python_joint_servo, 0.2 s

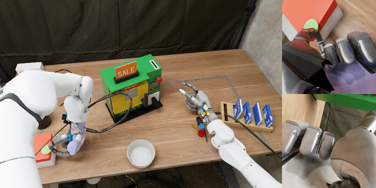R joints -51 -28 -21 -75 36 15 -3, 641 -208 116, 53 85 7, -75 42 52, 95, tips -76 -106 229, -77 -221 229, -30 -142 132, -9 -145 129, 10 -152 121. L joints -49 17 155 -70 45 -62 -4, 457 383 85, 23 91 -35, -8 -34 -94, 1, tips -48 167 209, -49 176 211, -24 157 120, -4 160 116, 15 165 107. Camera 35 94 876, 62 -11 -77, -18 -98 0
right.servo_j([-0.890, -0.480, -0.366, -1.310, 0.630, 0.256, -0.051])
right.gripper.move(0.095)
right.move_thumb(-0.076, -0.106, 0.229)
right.move_index(-0.077, -0.221, 0.229)
right.move_middle(-0.030, -0.142, 0.132)
right.move_ring(-0.009, -0.145, 0.129)
right.move_little(0.010, -0.152, 0.121)
left.servo_j([-0.862, 0.290, 2.711, -1.214, 0.787, -1.085, -0.074])
left.gripper.move(0.001)
left.move_thumb(-0.048, 0.167, 0.209)
left.move_index(-0.049, 0.176, 0.211)
left.move_middle(-0.024, 0.157, 0.120)
left.move_ring(-0.004, 0.160, 0.116)
left.move_little(0.015, 0.165, 0.107)

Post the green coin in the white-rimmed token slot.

left.servo_j([-0.856, 0.287, 2.708, -1.213, 0.783, -1.085, -0.073])
left.gripper.move(0.000)
left.move_index(-0.049, 0.177, 0.211)
